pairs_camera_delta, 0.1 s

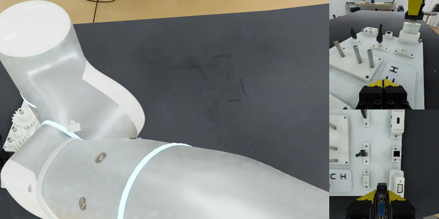R -158 104 705, 2 57 82, 99 7 -8, 15. L -310 127 788, 72 17 68, 29 81 -50, 0. Camera 762, 0 -53 -85

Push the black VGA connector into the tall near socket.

R: position x=+19 y=+1 z=-2 rotation rx=-0.9 ry=+0.4 rz=-0.2 grip=-15 | L: position x=-1 y=+4 z=+2 rotation rx=-0.3 ry=+0.0 rz=-0.1
